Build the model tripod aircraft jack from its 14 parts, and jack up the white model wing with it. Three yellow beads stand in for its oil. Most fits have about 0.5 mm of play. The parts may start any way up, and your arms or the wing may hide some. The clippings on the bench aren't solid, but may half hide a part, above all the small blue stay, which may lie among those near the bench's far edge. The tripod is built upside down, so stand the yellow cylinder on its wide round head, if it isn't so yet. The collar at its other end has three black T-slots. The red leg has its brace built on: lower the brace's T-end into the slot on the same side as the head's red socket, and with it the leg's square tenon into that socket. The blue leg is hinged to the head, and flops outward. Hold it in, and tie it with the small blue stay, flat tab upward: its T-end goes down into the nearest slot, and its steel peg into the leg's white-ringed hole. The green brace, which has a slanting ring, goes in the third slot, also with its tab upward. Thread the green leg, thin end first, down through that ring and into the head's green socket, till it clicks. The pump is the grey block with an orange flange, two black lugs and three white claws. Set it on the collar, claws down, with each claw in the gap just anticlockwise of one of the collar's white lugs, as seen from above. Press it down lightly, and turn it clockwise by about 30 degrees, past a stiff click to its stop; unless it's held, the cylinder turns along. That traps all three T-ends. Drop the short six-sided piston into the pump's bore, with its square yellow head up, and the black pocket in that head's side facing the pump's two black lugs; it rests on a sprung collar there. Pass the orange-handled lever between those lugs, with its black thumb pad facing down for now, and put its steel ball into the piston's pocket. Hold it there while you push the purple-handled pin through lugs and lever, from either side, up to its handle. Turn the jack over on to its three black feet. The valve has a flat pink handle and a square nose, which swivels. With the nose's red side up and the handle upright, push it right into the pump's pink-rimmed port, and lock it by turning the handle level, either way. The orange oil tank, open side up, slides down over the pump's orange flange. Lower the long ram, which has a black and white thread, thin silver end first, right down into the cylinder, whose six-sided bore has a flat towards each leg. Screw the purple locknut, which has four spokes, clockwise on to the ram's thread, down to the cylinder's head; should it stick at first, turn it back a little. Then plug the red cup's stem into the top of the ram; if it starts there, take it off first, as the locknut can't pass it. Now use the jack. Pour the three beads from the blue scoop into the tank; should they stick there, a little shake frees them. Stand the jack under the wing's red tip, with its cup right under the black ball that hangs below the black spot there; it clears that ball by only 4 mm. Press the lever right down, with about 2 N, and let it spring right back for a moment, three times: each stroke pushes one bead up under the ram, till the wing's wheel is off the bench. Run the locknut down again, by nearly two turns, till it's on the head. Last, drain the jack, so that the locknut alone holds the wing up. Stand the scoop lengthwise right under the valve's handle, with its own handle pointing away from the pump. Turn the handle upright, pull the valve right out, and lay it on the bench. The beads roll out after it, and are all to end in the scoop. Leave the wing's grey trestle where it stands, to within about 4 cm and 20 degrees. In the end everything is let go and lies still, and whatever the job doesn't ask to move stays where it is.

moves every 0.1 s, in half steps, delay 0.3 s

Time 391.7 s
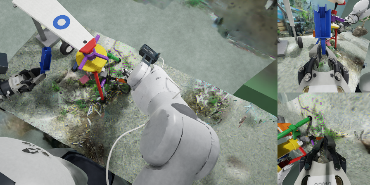C569 R492723351477587544578543456000e519611270 L419708348591495542539472412012e319662276

R491490501
hold
hold
hold
hold
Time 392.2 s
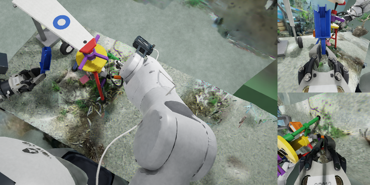C569 R487715353477587544579543456000e516606269 L419708348591495542539472412012e319662276

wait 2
R508512497
R517524496
R525538490
R526544489
R522548487
R518550487
R513548491
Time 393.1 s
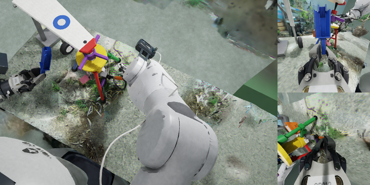C569 R490719352477586545579544457000e517609269 L419708348591495542539472412012e319662276

R510544490
R507532493
R504522495
R503512498
R503508498
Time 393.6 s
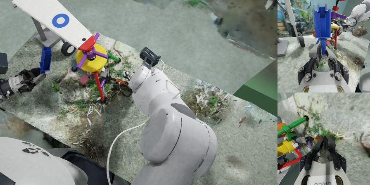C569 R493729350477586545579544457000e519615271 L419708348591495542539472412012e319662276

R498482501
R495458503
R484440512
R479436515
R472442515
